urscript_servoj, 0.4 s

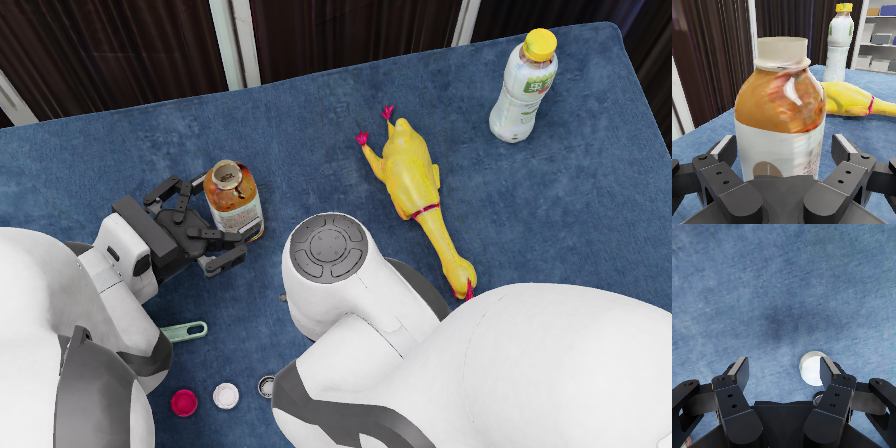R joints 11 9 17 -147 -7 155 92, 391 -29 75, 0 -1 -100, -98 21 0, 64. L joints -13 33 12 -129 -123 111 115, 593 72 84, 55 -79 -26, -82 -57 1, 85. Camera 153 3 1038, 37 -6 -93, -15 -99 0
servoj([0.1947, 0.1520, 0.3036, -2.5699, -0.1168, 2.7119, 1.5997]) # right
rq_move(63) # right
servoj([-0.2318, 0.5713, 0.2122, -2.2489, -2.1384, 1.9358, 1.9985]) # left
rq_move(1) # left

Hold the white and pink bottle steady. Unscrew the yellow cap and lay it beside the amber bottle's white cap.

servoj([0.1382, 0.1087, 0.2749, -2.5248, -0.0629, 2.6212, 1.5235]) # right
rq_move(62) # right
servoj([-0.1755, 0.4562, 0.2671, -2.3757, -2.0301, 1.8870, 1.9999]) # left
rq_move(0) # left
